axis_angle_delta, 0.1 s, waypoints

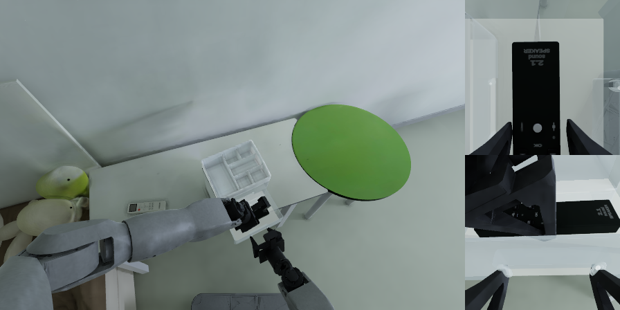R 375 -50 86, 81 40 -43, 42 -91 -4, 72. L 435 -15 93, 19 -37 -91, -90 -44 -1, 49. Base. Camera 159 61 998, 53 -1 -85, 0 -100 1

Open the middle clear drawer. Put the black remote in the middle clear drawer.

right position: -0.7 -0.2 0.8; rotation: -0.63 -0.36 -0.69 0.8; gripper: 7.2
left position: -0.9 -0.7 3.7; rotation: 0.50 0.84 -0.19 0.3; gripper: 5.0
base: 0.0 0.0 0.0
